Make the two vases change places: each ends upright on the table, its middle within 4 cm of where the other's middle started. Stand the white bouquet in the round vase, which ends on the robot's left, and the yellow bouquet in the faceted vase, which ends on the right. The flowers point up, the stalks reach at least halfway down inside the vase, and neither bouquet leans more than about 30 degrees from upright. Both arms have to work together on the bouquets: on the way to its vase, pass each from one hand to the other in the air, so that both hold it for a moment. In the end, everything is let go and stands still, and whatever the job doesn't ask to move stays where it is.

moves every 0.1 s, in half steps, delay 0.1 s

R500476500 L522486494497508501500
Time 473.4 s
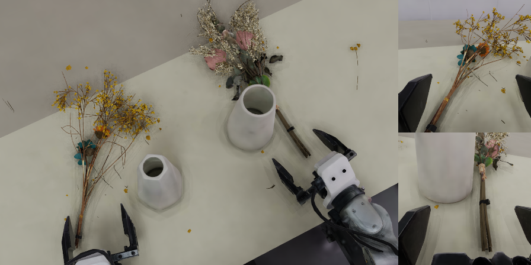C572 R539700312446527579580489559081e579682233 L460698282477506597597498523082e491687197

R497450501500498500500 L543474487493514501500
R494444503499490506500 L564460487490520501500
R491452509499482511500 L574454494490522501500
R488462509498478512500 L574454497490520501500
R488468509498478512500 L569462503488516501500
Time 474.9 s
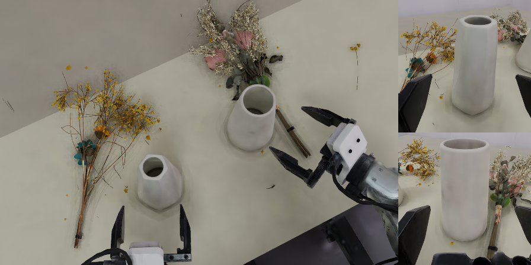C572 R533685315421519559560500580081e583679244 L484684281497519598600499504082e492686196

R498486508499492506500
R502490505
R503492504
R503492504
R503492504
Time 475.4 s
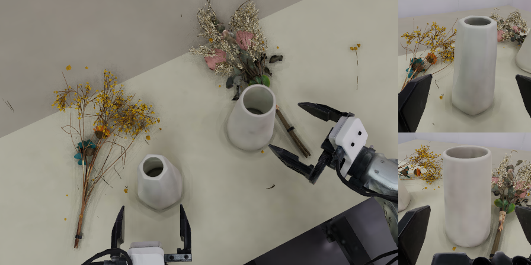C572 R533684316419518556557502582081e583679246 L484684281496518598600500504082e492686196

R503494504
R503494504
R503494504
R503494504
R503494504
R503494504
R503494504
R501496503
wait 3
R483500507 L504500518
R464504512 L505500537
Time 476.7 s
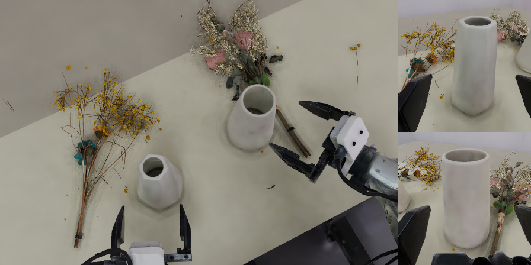C572 R532683316418517555557502582081e582679247 L484683282496518598600500504082e492687198

R453510520 L505508550
R455518524 L501518548
R463518523 L500520543
R470518518 L498520533
R480514512 L498514524
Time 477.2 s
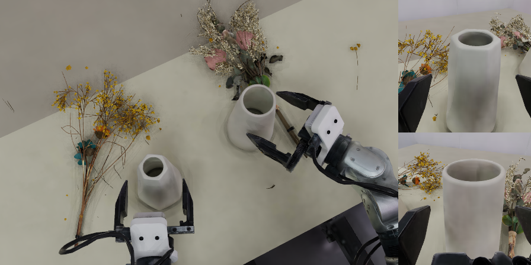C572 R523684321418516555556503583081e578681252 L485684292497518598600500503082e491688206

R483512511 L498510520
R484510509 L499506518
R484508509 L499506518
R484506509 L498506517
R485506508 L499506515
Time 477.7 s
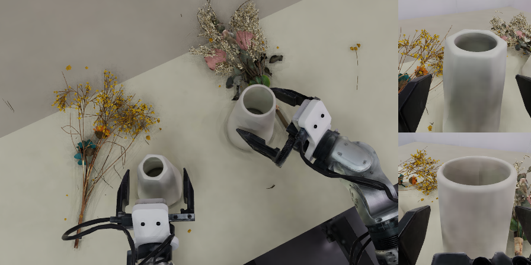C572 R520685323418517555556503582081e575681255 L485686296497518598600500503082e490688210

R487506507 L499504515
R487504507 L497504514
R490502506503500499460 L497502510500500500460
R492502502503500499460 L497502505500500500460
R496502500501498498460 L498500504500500500460
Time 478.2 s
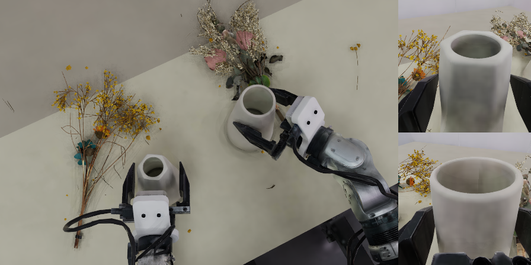C572 R518686324419517556557503582066e574681256 L485686298497519598600500503058e490688212

R494502499501498498460 L499500502500500500460
R494502499501498498460 L499500502500500500460
R496502500501500498460 L499500502500500500460
R496502500
R496502500
R495502497
R495502497
R496502498
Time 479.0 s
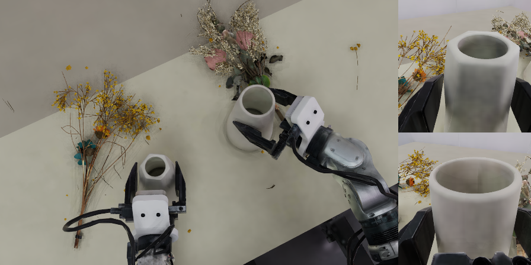C572 R518686324419517556557502582066e573681256 L485686299497519598600500503058e490687212

R496502498
R496502498
R496502498
R496502498
R496502498
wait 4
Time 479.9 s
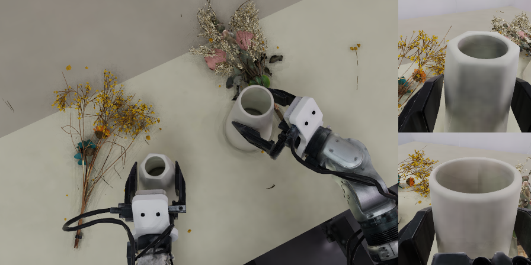C572 R517686324419517556557502582066e574681256 L485686299497519598600500503058e490687213

hold
R500490496 L504488497
R499478493 L506474497
R508454481 L522454501500506500490
R518430476503498504490 L537434507504514500490
R539432469506494506490 L550446518504524500490
R558448465506492506490 L555470525503530499490
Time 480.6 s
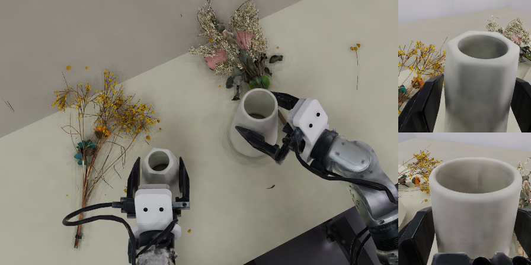C572 R522680319418521554555502583066e579680253 L490678300504520598600500496058e489686218

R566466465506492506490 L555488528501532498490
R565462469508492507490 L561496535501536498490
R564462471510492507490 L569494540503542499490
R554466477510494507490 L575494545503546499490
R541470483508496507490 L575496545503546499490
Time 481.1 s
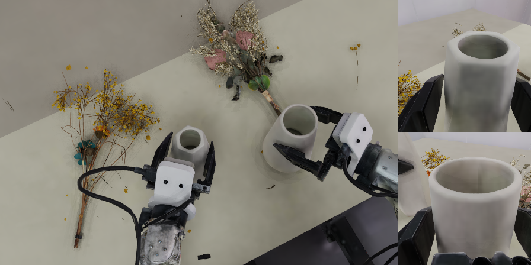C572 R534678312416521550552504586066e586677247 L502678307530521593595500470058e486683226

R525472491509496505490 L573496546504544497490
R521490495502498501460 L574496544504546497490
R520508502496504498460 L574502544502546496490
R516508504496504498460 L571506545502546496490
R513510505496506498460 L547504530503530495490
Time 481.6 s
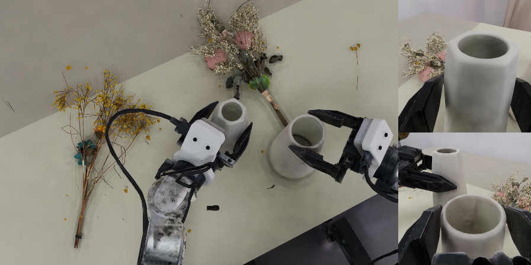C572 R536673310413514547548500588058e587676245 L518679317560521578579500439058e485676238

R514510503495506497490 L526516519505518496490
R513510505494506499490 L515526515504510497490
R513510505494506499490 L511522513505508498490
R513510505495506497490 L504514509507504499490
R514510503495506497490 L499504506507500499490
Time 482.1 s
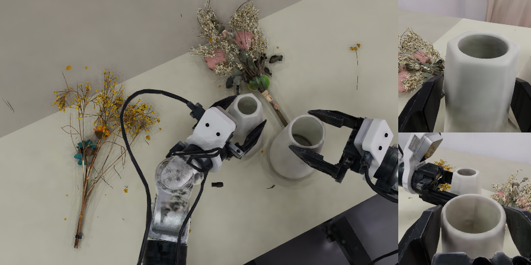C572 R536673310413515547548500588058e587676245 L521686320567519572573499432058e487671244

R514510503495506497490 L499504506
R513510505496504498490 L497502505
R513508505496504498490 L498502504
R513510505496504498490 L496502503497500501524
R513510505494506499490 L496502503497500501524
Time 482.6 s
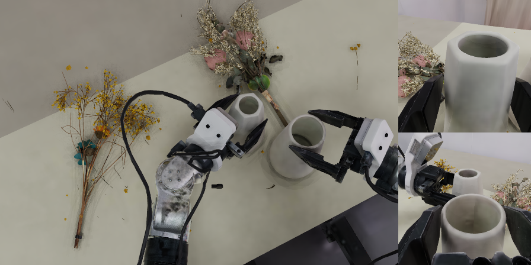C572 R536673310413514547548500588058e587676245 L522686320567518572573500432061e487671244

R513510505494506499490 L496502503498500499520
R513510505495506497490 L498492504
R513510505495506497490 L498490504
R513510505495506497490 L501488503
R513510505495506497490 L500488504
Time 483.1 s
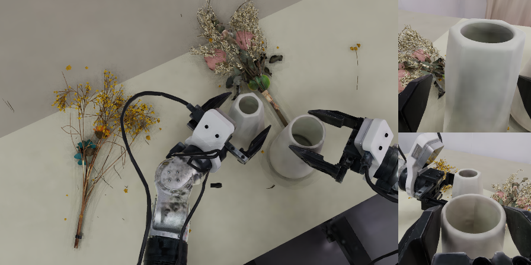C572 R536673310413515547548500588058e587676245 L521688320567519572573498432080e486672242

R513510505495506497490 L482486483
R514510503495504497490 L463484464
R514510503495504497490 L451478448504498502500
R513510505495504497490 L454472446
R513510505494506499490 L451472444503498499500
R514510503494506499490 L469474465
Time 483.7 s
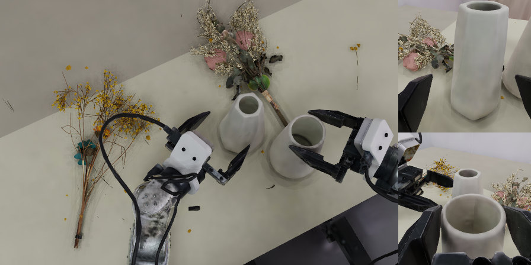C572 R536673310413515547548500588058e588676245 L511688309565521573575499434080e480678233

R513510505496506498490 L465476468500494500500
R513510505496506498490 L453482461497488501500
R513510505496506498490 L437486448495484502500
R512510502494504499490 L461482467498490499500
R512510504494504499490 L459482471499488502500
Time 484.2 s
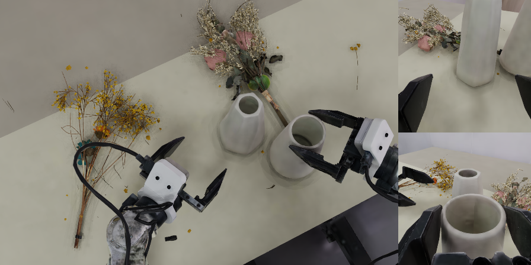C572 R536673310413515547548500588058e588676245 L501687300559526576579498439080e475681223

R512508504496504500490 L447488464495482504500
R512510504496504498490 L431492451493478505500
R510510503496504498490 L454488468496486503500
R510508503496504498490 L452492472495484502495
R510508503496504498490 L442498469494482503495
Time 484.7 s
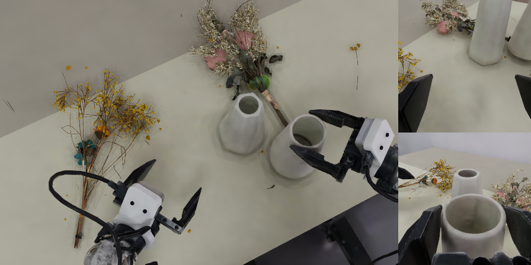C572 R536673310413514547548500588058e588676245 L491687292550532581586497448079e472681214

R510508503496504498490 L425504457490476506500
R510508503496504498490 L446498473495484504500
R510508503496504498490 L447500476494484503490
R509508505496504498490 L435508474491482504490
R507506504 L421516466488478505495
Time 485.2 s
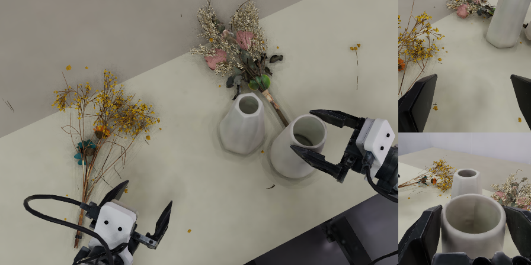C572 R537673310413514548548500588058e588676244 L479690285537540584592497461067e469680208

R505506503 L444506477494484503500
R504506502 L443510478494484503487
R504506502 L431516476491482504487
R505506503 L421522473491480504493
R504506502 L437514482494484503500
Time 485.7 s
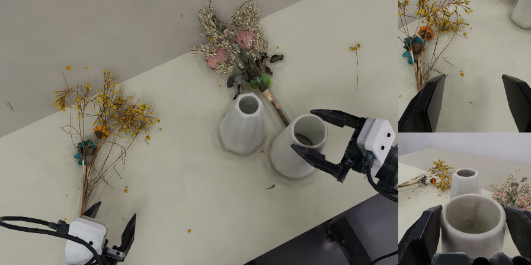C572 R537673310413514548548500588058e588676244 L467694280526547584596497472054e467679203

R505506503 L445510484495484504487
R504504502 L450510484495486504487
R504504502 L450510484495486504493
R504506502 L456508485495488504500
R504506502 L461506488495490504500
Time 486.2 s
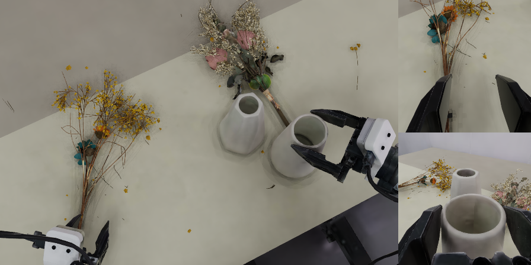C572 R537673310413514548548500587058e588676244 L459697277519551584598497479042e466678201

R504506502 L465504488495492504500
R504506502 L467502489498492504500
R504506502 L469500490498492504500
R504506502 L469500490498492504500
R504506502 L469502490498492504500
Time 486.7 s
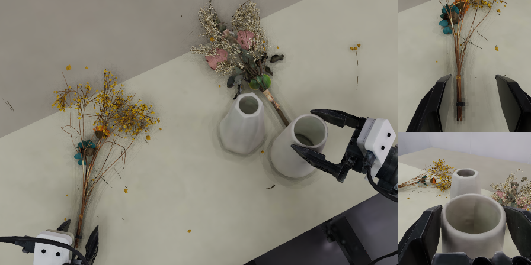C572 R537673310413514548548500587058e588676244 L455698276516553583598497482042e466677201

R504504502 L474500493498494504500
R504504502 L481498494500494504500
R504504502 L485496494
R504504502 L486494497
R504504502 L488492498
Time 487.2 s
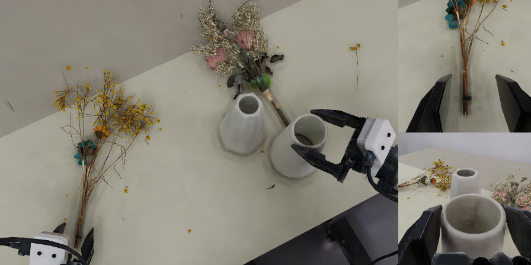C572 R537673310413514548548500587058e588676244 L454699275515554583599498484042e466677200

R502504501 L488494498
R504504502 L488494498
R504504502 L488494498
R502504501 L488492498
R502504501 L488492498
R502504501 L488492498
R504504502 L488494498
R504504502 L488492498
R504504502 L490494497
R502504501 L490494497
R502504501 L492496498
R502504501 L492496498
R504504502 L492496498
R504504502 L492496498
R504504502 L492496498
R502504501 L492496498
R502504501 L492496498
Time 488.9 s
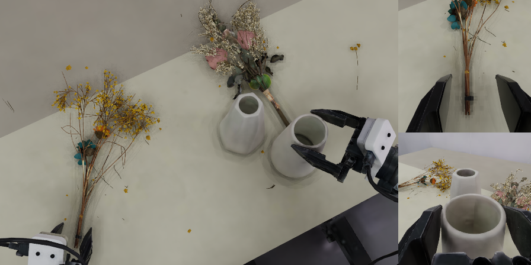C572 R537673310413514548549500587058e588676244 L453699275513554583599499485042e465677200

R502504501 L495498497
R502504501
R504504502
R504504502
R502504501
R502504501
R502504501
R504504502
R502498501 L500510509
R503492499 L499520515
R503486499 L498534520498502499495
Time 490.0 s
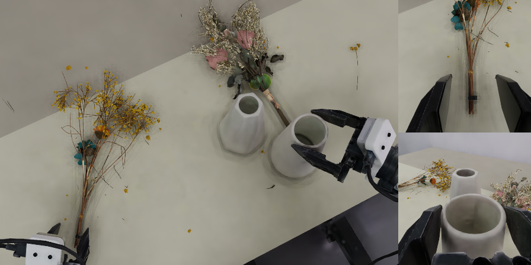C572 R537673311414515549549501587058e588675244 L452699276512553584599500485042e466677201

R499482497 L500538516498502499495
R497480496 L501536514
R494480494 L503526511
R492478493 L504522509499500497495
R492474493505496503490 L505520507501500498495
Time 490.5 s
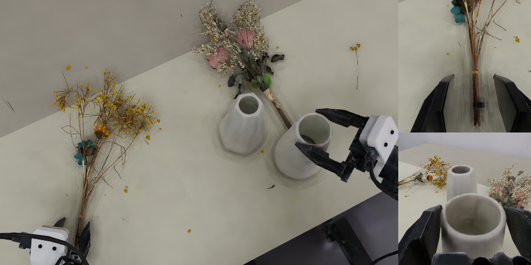C572 R539673311416519551552503585058e589674245 L451706278513554583599499485034e467678204

R490470493505494503490 L505520507
R490466493507494504490 L503518506
R488462493509494505490 L503516506
R486456492512492507490 L503514506
R486458492512492507490 L506508506498502499466
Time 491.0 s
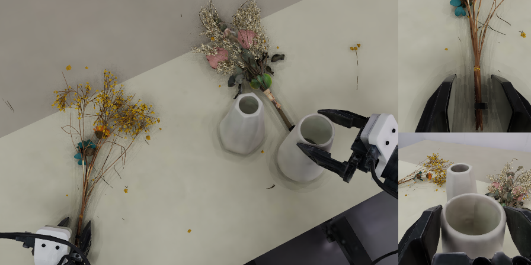C572 R539672310417522551553505585058e590673245 L451709279513553584599499485033e467679204

R488464493512492507490 L505506503498502499466
R487466495512492507490 L505502503498502499481
R487468495512492507490 L504502502500502500496
R487468495511492506490 L504502502
R487470495511492506490 L504502502
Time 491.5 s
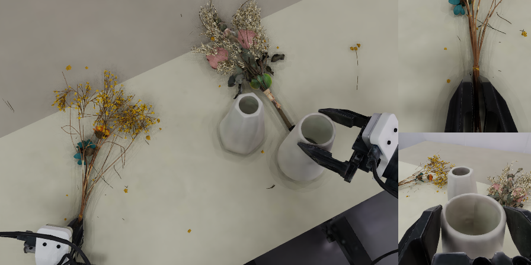C572 R539671310416522551553505585058e590673245 L451709279513553584599500485004e467679205

R487470495512492507490 L504502502
R487468495512494507490 L504502502
R487468495512494507490 L504504502
R487470495512492507490 L504502502
R487470495512492507490 L505502503
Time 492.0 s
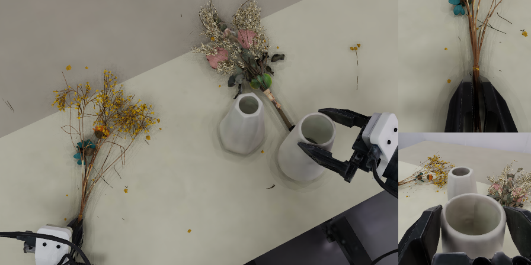C572 R539671310417522551553504585058e590673245 L451709279513553584599500485004e467679205

R487470495512492507490 L505502503
R487470495512492507490 L505502503
R487470495512492507490 L505502503
R487470495512492507490 L505502503
R487472495512492507490 L504502502
R487470495512492507490 L504502502
R488476496509494505490 L504502502
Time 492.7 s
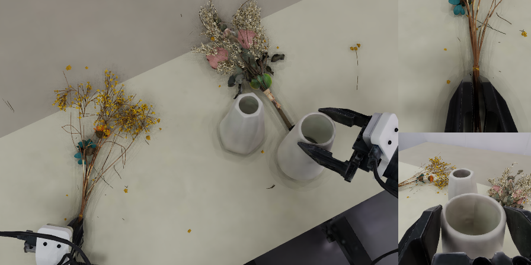C572 R539670310416520550552503585058e590673245 L451709279513553584599500485004e467679205

R490478497507496504490
R490478497507496504490
R490478497509496505490
R490478497509496505490
R490478497509494505490
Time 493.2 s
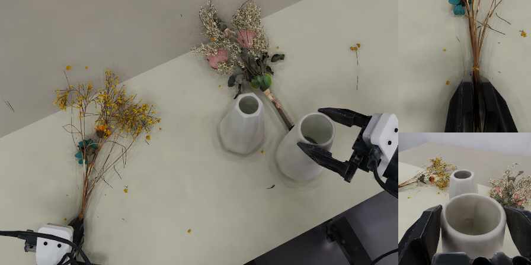C572 R539670310416520550552504585058e590673245 L452709280513553584599500484004e467679205

R490480497509494505490
R490480497509496505490
R490480497507496504490
R490480497507496504490
R490482497507496504490
R490480497509494505490
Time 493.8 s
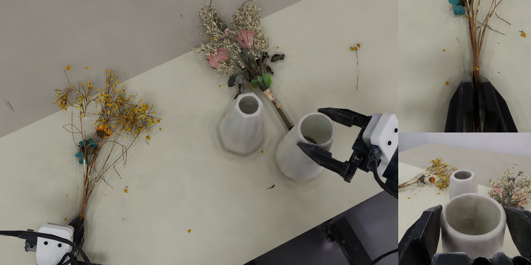C572 R539670310416520550552504585058e590673245 L452709280513553584599500484004e467679205

R490480497509494505490
R484480487507492504490 L501482498505500498496
R476482478507490504490 L500464500511500497496
R462482457507484504490 L504434505521500495496
R452484442506480506490 L509412514530502496496
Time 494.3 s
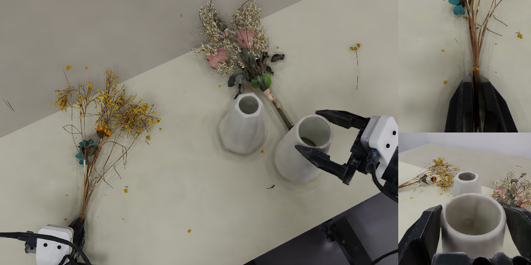C572 R536669307414520548549503587058e590673244 L452706280514550585599498485004e468679204

R459484450506482506490 L507428513527502496496
R447482455506482506490 L514434517527504496496
R435484456506482506490 L521432520531506494496
R428486452506480506490 L524428522531508494496
R421484462506482506490 L525426525532508495496
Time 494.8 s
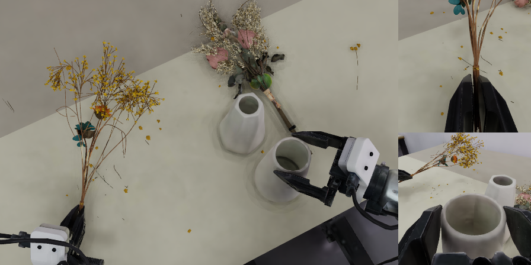C572 R526669298410519538540503592058e588675244 L456693284519532593598497482004e469680204

R415486472507486504490 L529426527535508494496
R417488478505488503490 L530430525533508493496
R416492484504490502490 L530430525532508495496
R413490489503492504490 L530426525534508496496
R416490491504492505490e458508552 L528430524532508495496
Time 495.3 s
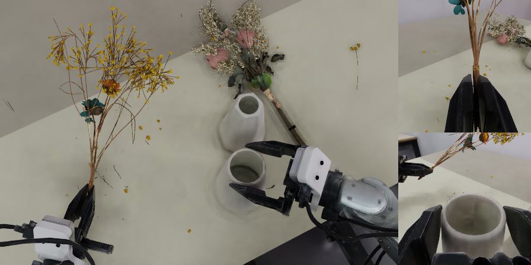C572 R509668295407518533534502594058e581678252 L462680290525511596597496475004e471681208

R420494493504494502490e455504549 L528430524532508495496
R416496495504494502490 L530430525533508493496
R414490495503492506490 L531436523532508492496
R418498496503494504490 L531436523531508494496
R417498498505494503490 L533434523532510495496
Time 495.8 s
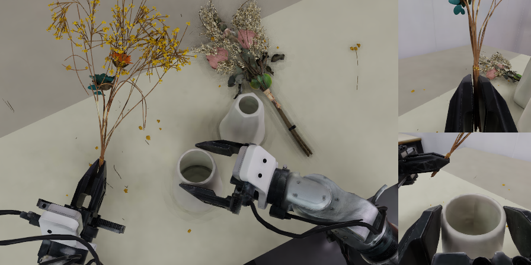C572 R492670295407519531532503595058e570680261 L468667296530488595595497470004e474682215

R420496497507494504490 L532438522531508494496
R437504498506494506490 L533434523533510493496
R452510497508496507490 L538428527536510492496
R466502495508496507490 L532440522531508494496
R476494494509494509490 L529448518526508494496
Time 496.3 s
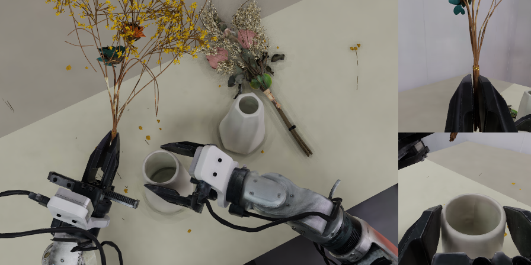C572 R481676296407520531532502595058e562681263 L475653302533464587593499464004e477682223

R482498490507494508490 L529446518525508495496
R489500492506494506490 L528450515525508495496
R490500490503496504490 L524462511520508497496
R492500489 L518476505513506498496
R492500489 L514480503509504500496
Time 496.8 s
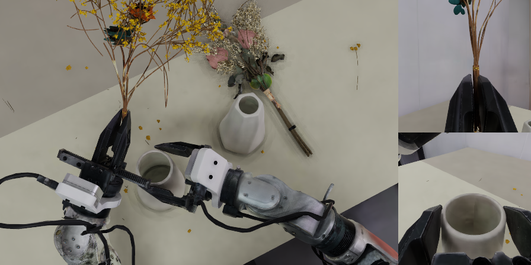C572 R480676297406516531531501595058e562682263 L479646306535452581592501461004e479680229

R492500489502494501524 L512486499506504501496
R492500489503494499524 L510486499506502501496
R492498489502494501520 L510488499
R491484491504496505500 L510488499
R491484491504496505500 L510490499
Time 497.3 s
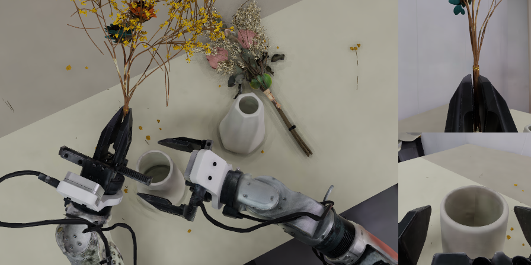C572 R480679296406518530531502595080e562682262 L479645306535451580592501461004e480680230

R491484491504496505500 L510490499
R491482491504494505500 L510490499
R513474484504494505500 L509490500
R536466479504496505500 L509490500
R555452478502498505500 L510490499
R555438478498498508500 L510490499
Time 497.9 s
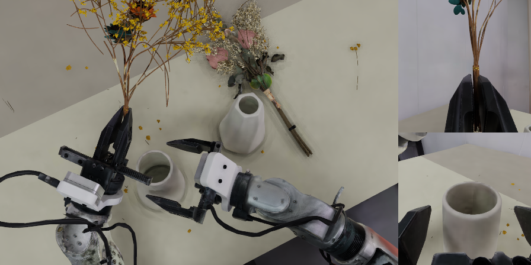C572 R486676295407518531531501595080e566681261 L479646306535451580592501461004e480680230

R549436481497496510500 L510488499
R533426490495498513500 L510490499
R518416501491500516500 L510490499
R507416504489502517500 L510490499
R501418507489502517500 L510490499
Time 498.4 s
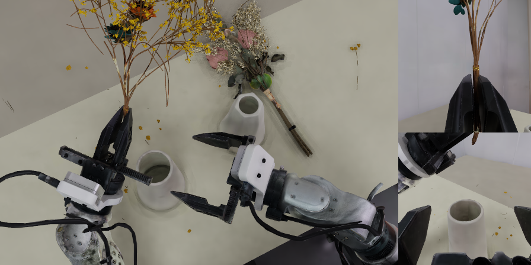C572 R493661295406511532533508594080e567679263 L479645306535451580592501461004e480680230

R494420511487504516500 L510490499
R492424511487504516500 L507490499
R490430515485504515485 L505490498
R486432517485504515485 L505490498
R483434518486504513491 L505492498
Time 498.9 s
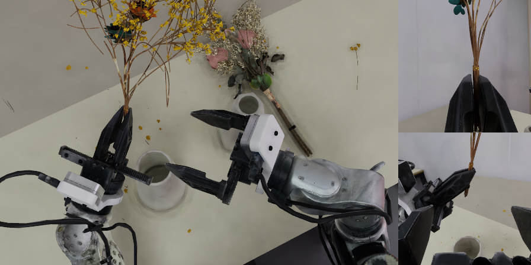C572 R492643299407503537537520591067e557676271 L479645306535451580592501461004e480680230

R486458509491502509500e481472526 L507492499
R487466507493500505485e493476521 L507492499
R485464503493500508486 L505492498
R481460501494498511492 L505492498
R486468501495498509500 L505492498
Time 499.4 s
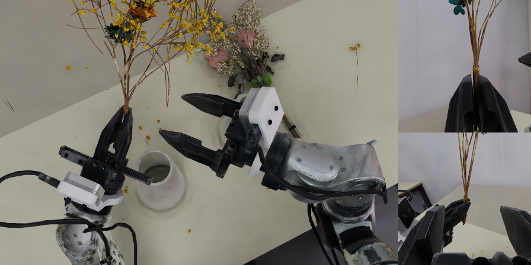C572 R490635303409500541540528587052e551670277 L479645306535450580592501461004e480680230

R488472501497498505500 L507492499
R489472499497498505500 L507492499
R489474499497498505500 L505492498
R488476498499498506500 L505492498
R488476496499498506500 L504492497
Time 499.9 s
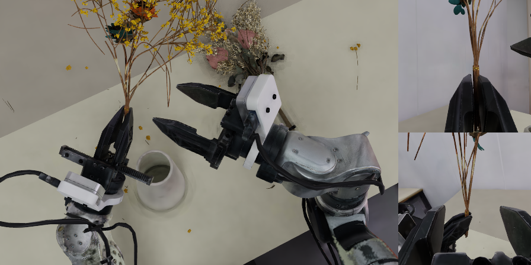C572 R489632305410499543541531586052e548668278 L479645306535450580592502461004e480680230

R490476497 L504492497
R491482495 L503494499
R493486492 L503494499
R493488492 L504494500
R493488492 L504494500
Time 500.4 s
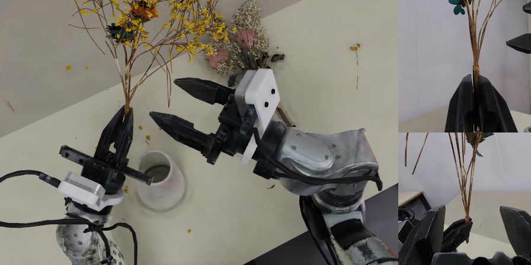C572 R489630305410498544541532585052e547667279 L479645306535450579592502461004e480680230

R493488492 L503494499
R494488490 L503496499
R493488492 L503494499
R493488492 L503496499
R493488492 L504496500
R494488490 L504496500
R493488492 L503496499
R495492493 L503496499
R495492493 L503496499
R495494493 L504496500
R495494493 L504496500
R495494493 L503496499
R495494493 L503496499
R495494493 L503496499
R497494494 L503496499
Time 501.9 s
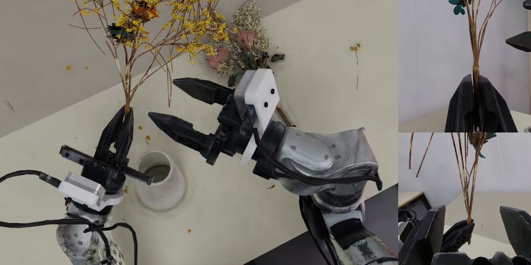C572 R488629305410498544541532586052e547667279 L479645306535450579592502461004e480680230

R497494494 L503496499
R497494494 L503496499
R496494495 L503496499
R496494495
R497496496
R497498496
R497498496
R497498496
